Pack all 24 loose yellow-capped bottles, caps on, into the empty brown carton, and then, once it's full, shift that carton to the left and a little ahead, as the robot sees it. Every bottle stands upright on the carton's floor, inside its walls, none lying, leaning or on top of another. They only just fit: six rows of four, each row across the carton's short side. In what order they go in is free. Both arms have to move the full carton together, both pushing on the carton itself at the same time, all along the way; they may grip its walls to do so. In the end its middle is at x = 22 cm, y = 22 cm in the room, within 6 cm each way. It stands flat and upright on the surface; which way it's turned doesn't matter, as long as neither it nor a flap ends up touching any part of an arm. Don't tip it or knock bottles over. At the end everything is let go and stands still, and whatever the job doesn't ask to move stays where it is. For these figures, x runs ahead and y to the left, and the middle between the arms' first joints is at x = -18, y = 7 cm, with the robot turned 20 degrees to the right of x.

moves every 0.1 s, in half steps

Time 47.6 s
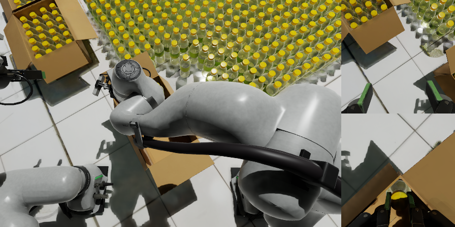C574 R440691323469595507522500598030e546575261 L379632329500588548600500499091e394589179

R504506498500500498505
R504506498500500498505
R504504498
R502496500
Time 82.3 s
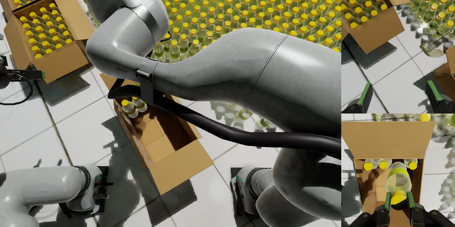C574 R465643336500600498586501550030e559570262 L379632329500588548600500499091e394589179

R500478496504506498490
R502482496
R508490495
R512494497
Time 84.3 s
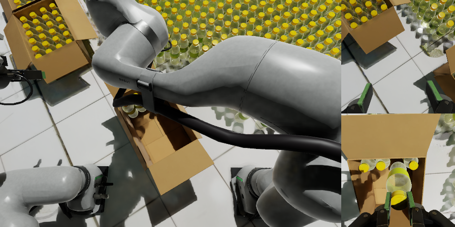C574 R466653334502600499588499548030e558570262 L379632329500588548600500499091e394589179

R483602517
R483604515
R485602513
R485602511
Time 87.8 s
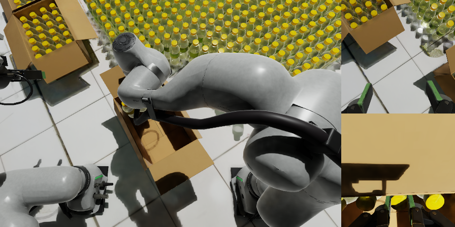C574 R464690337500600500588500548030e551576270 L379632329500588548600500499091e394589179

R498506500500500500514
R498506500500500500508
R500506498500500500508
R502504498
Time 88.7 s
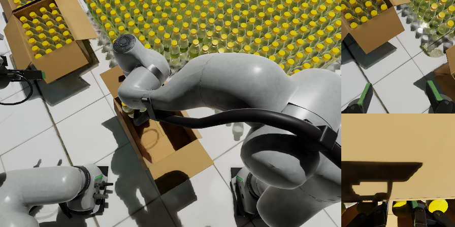C574 R463692337500600500588500548037e550577271 L379632329500588548600500499091e394589179

R504492496
R506492496
R506476494
R508460493
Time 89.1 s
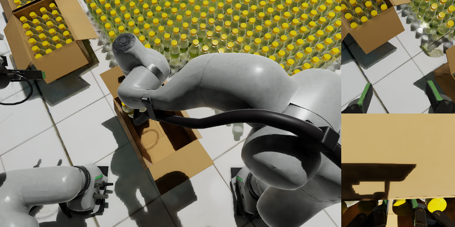C574 R463691337499600501588500548038e551576270 L379632329500588548600500499091e394589179

R513430489
R515408485
R535412482496492498500
R555428479494488496500
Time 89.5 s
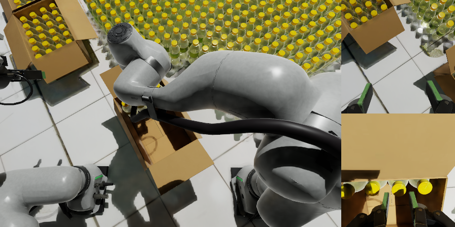C574 R466678336501600502587498549037e555573266 L379632329500588548600500499091e394589179

R578458475492482496522
R596484474490478495522
R608502473488478495520
R612508469488476495511
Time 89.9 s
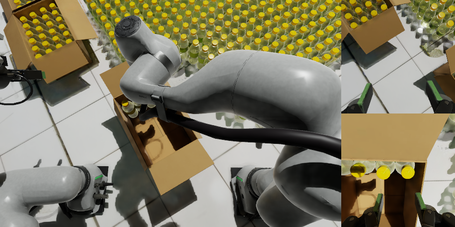C574 R477674335505600500583496556059e560569261 L379632329500588548600500499091e394589179

R612506467488476497500
R610504465490476497500
R610502465490476497500
R611502463490476497500
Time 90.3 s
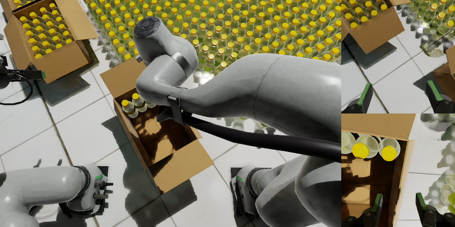C574 R492674332509600498577495564060e567566256 L379632329500588548600500499091e394589179

R610502465490476497500
R608502465490476497500
R608502467490476499500
R608502467492476499500
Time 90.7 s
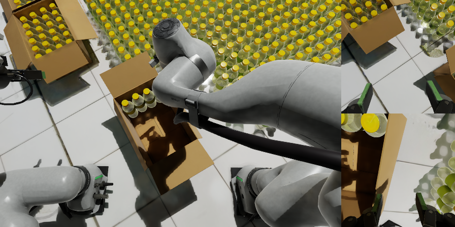C574 R506674329512599495570495571060e573563250 L379632329500588548600500499091e394589179

R608502469492476497500
R608500469492476497500
R608500469494476496500
R610500473494476496500
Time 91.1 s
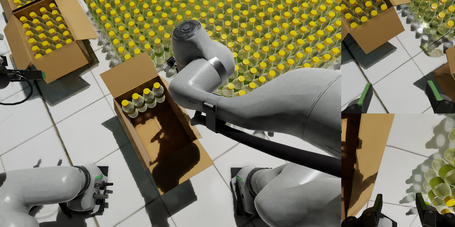C574 R521675326515599493563496578060e579562243 L379632329500588548600500499091e394589179

R610500473494474496500
R610500473494474496500
R610500473494474496500
R610500473494476496500
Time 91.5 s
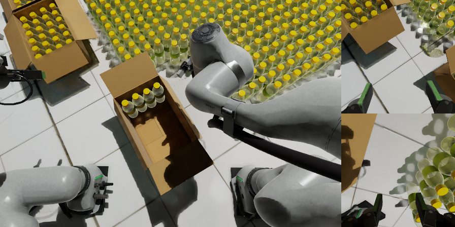C574 R536675323519598492555496584060e585561237 L379632329500588548600500499091e394589179

R608500475494476498500
R608500475496474498500
R608500475496474498500
R606502473496474496500
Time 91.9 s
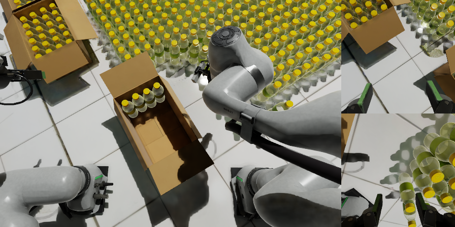C574 R550675321523597492546497589060e590562230 L379632329500588548600500499091e394589179

R606504473494476496500
R604506473494476496500
R600510476494476498500
R592512478496476498500
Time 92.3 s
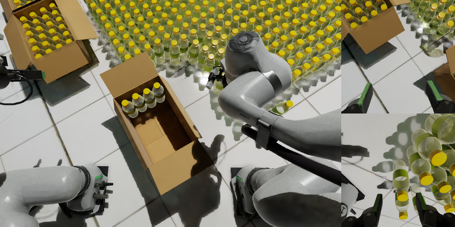C574 R565676318527596491537498593060e594563224 L379632329500588548600500499091e394589179

R575510481496480500500
R561510484498482500500
R551510487498482500500
R543510491498484500500
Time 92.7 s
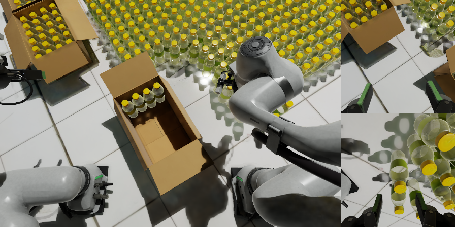C574 R573678315529595491531499595060e596564220 L379632329500588548600500499091e394589179

R536510494500486500500
R528508498500488502500
R524508500500488502500
R522510499502488502500
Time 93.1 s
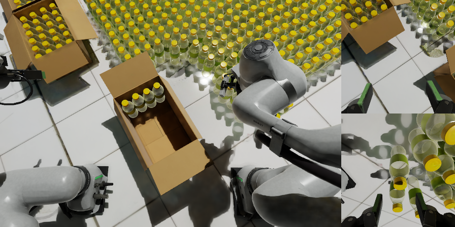C574 R577679314531595491528500596060e597564219 L379632329500588548600500499091e394589179

R522512501502488502500
R522514501502490504500
R520514503502490504500
R516510503502492504500
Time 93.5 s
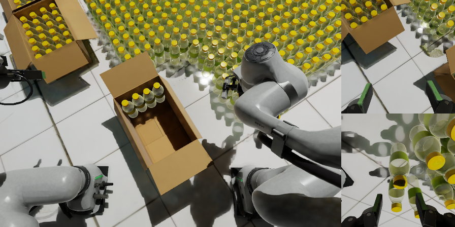C574 R579680314532594491526501597060e597564219 L379632329500588548600500499091e394589179

R512506505502492504500
R508504506504492504500
R506504506504494504500
R506504506504494504500
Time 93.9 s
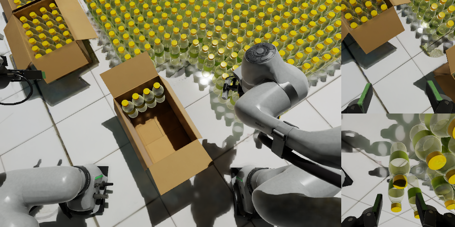C574 R580680314532594491525501597060e597565219 L379632329500588548600500499091e394589179

R506504506502494504500
R506502504502494504500
R504500502
hold
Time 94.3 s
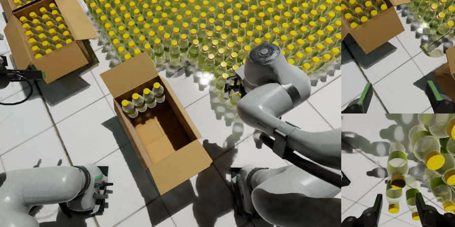C574 R581681314530595493523500597060e597565218 L379632329500588548600500499091e394589179

hold
hold
hold
hold
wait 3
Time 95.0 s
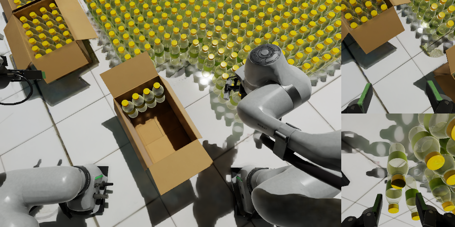C574 R580681314530595493522500598060e597565217 L379632329500588548600500499091e394589179

hold
R500516502
R498530502
R498540502
R500546502
R502542504
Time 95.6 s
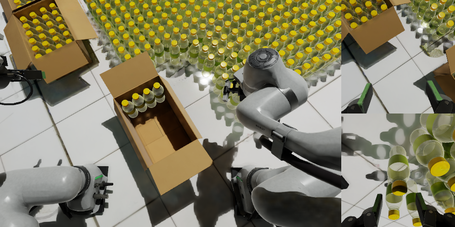C574 R580685314529595494521500598060e596564219 L379632329500588548600500499091e394589179

R502538506
R502534506
R502532504
R504528504500504496500
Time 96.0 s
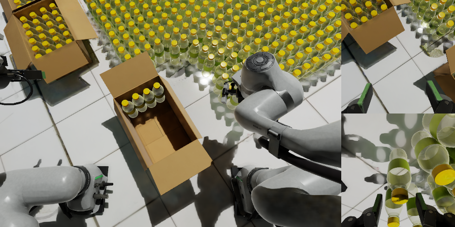C574 R580689314529595493520501598060e595563222 L379632329500588548600500499091e394589179

R504526502500504496500
R504518502502506496500
R504514502502506496500
R504508504502504498460
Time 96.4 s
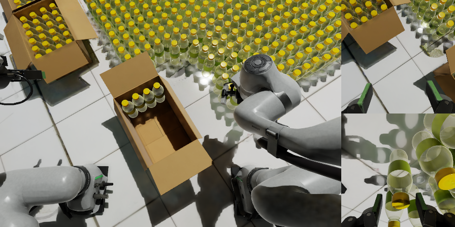C574 R580692314529595493521501598059e594563224 L379632329500588548600500499091e394589179

R502506504502504498460
R502506504502504498460
R502506504500504498460
R502506502500502498461
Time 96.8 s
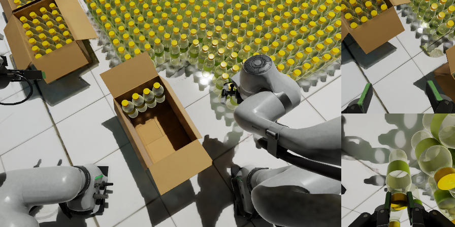C574 R580692314529595493522500598030e594563224 L379632329500588548600500499091e394589179

R502504502500502498470
R502504502500502498470
R500504502498502498470
R500504500
